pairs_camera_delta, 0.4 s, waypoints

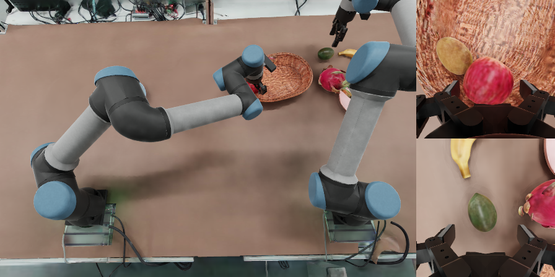R 585 -464 1161, -1 54 84, -15 83 -54, 85. L 211 -246 1139, 19 15 97, 60 76 -24, 85. Camera 1053, -3 -36 -93

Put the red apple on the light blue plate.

R: position x=+0 y=+0 z=+0 grip=+1 | L: position x=+3 y=+0 z=+16 rotation rx=+0.1 ry=+0.3 rz=-0.2 grip=+1
